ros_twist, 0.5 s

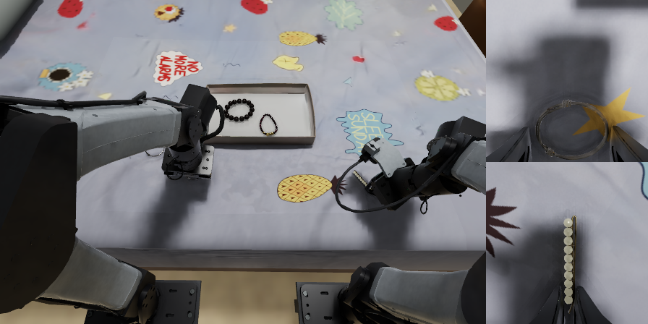R 236 -283 32, 31 18 -93, 57 -82 3, 11. L 281 137 23, 18 10 -98, -5 -99 -11, 54. Camera -3 10 564, 50 1 -87, 1 -100 0

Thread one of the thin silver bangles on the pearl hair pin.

right_twist: {linear: {x: 0.000, y: 0.000, z: 0.000}, angular: {x: 0.00, y: 0.01, z: 0.00}}
right_gripper: {position: 0.000}
left_twist: {linear: {x: 0.001, y: 0.001, z: -0.001}, angular: {x: 0.00, y: 0.00, z: 0.00}}
left_gripper: {position: 0.038}
